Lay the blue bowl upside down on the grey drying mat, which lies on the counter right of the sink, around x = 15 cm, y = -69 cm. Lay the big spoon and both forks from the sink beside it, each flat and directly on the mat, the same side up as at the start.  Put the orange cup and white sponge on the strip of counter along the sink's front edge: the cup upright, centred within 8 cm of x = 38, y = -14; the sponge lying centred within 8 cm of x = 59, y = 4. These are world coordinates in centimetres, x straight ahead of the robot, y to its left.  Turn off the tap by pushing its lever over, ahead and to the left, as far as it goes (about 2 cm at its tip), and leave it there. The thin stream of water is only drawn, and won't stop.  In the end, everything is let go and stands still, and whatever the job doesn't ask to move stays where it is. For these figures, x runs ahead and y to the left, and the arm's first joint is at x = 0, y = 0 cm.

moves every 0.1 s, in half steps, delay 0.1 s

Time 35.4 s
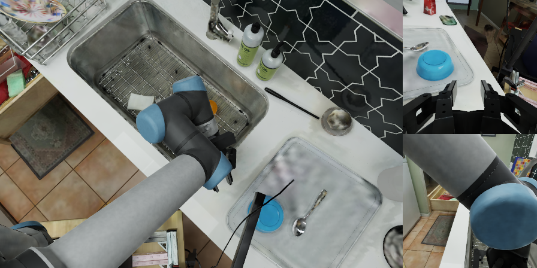C578 R516667254530553421411485457036

R494478528507508496500
R496490514
R500496503
R500496503
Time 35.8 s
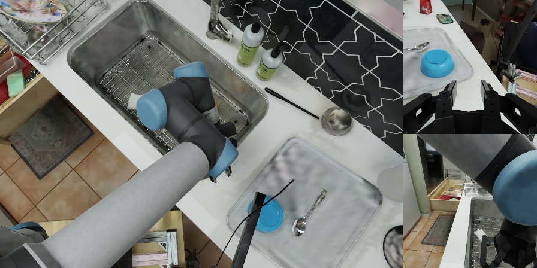C578 R515664259527556422409489461036

R498496501
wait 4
R498506504503504497500
R496532517512512493500
R488570533525524487500
R482606551537536482500
R476634569545546479500
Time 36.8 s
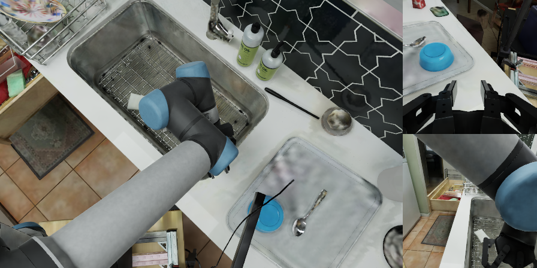C578 R513671263523563426405498469036

R471654584550556479500
R467666598555562478500
R464666607557568481500
R462662611555570485500
